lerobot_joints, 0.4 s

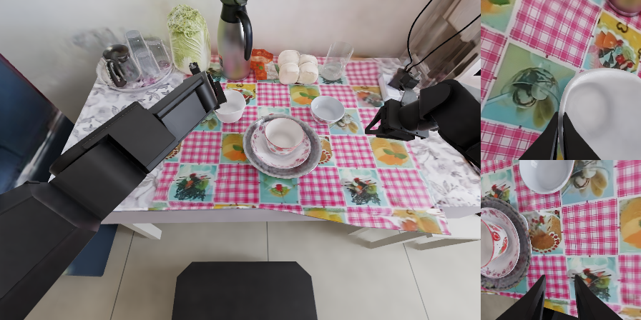R joints -28 52 38 -102 -73 -39 65, 546 -316 163, 31 21 -93, -12 -96 -26, 30. L joints 46 -8 -49 55 62 47 -43, 718 111 73, 47 -7 -88, 30 -92 23, 4. Torso joints 40. Base. Camera 218 25 591, 50 -1 -87, 0 -100 1
{"right_j1.pos": -27.7, "right_j2.pos": 51.8, "right_j3.pos": 37.9, "right_j4.pos": -101.6, "right_j5.pos": -73.5, "right_j6.pos": -38.5, "right_j7.pos": 65.2, "right_grip.pos": 30, "left_j1.pos": 45.5, "left_j2.pos": -8.0, "left_j3.pos": -49.1, "left_j4.pos": 55.2, "left_j5.pos": 62.3, "left_j6.pos": 47.1, "left_j7.pos": -43.4, "left_grip.pos": 4, "t1.pos": 40.0, "forward.pos": 0.0, "left.pos": 0.0, "turn_left.pos": 0.0}

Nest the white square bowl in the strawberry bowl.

{"right_j1.pos": -27.7, "right_j2.pos": 51.8, "right_j3.pos": 37.9, "right_j4.pos": -101.6, "right_j5.pos": -73.5, "right_j6.pos": -38.5, "right_j7.pos": 65.2, "right_grip.pos": 31, "left_j1.pos": 47.7, "left_j2.pos": -11.8, "left_j3.pos": -54.9, "left_j4.pos": 70.4, "left_j5.pos": 60.2, "left_j6.pos": 51.9, "left_j7.pos": -53.7, "left_grip.pos": 0, "t1.pos": 40.0, "forward.pos": 0.0, "left.pos": 0.0, "turn_left.pos": 0.0}
